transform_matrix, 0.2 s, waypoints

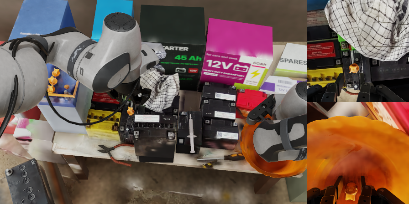R 425 -352 18, 0 0 -100, 63 -78 0, 36. L 517 90 147, -3 1 -100, -22 -97 0, 34. Camera 11 10 1049, 49 1 -87, 0 -100 -1
right matrix: 0.779 0.627 -0.001 0.425 0.627 -0.779 0.000 -0.352 -0.001 0.000 -1.000 0.018; gripper: 0.036
left matrix: 0.974 -0.225 -0.026 0.517 -0.224 -0.974 0.010 0.090 -0.027 -0.004 -1.000 0.147; gripper: 0.034

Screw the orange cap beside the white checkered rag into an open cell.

right matrix: 0.779 0.627 -0.001 0.425 0.627 -0.779 0.001 -0.352 0.000 -0.001 -1.000 0.019
left matrix: 0.976 -0.216 0.000 0.517 -0.216 -0.976 0.003 0.089 -0.001 -0.003 -1.000 0.143
